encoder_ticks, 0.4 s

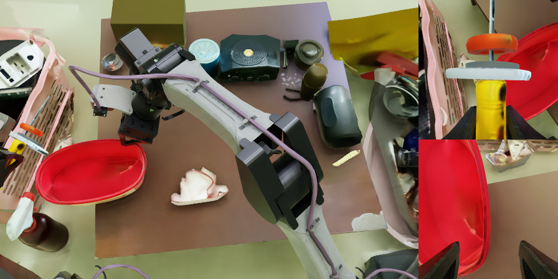R joints 41 134 118 -58 -27 -39, 337 168 105, -12 50 -86, 99 -5 -16, 49. L joints 47 79 63 -63 35 69, 249 357 180, 52 -27 -81, -44 -90 2, 22. Camera -12 6 852, 40 0 -92, 0 -100 1
2516,3572,3389,1386,1742,1599,49,2584,2948,2770,1326,2445,2837,22

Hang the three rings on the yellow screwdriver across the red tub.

2520,3577,3393,1386,1743,1600,48,2585,2945,2768,1330,2443,2836,0
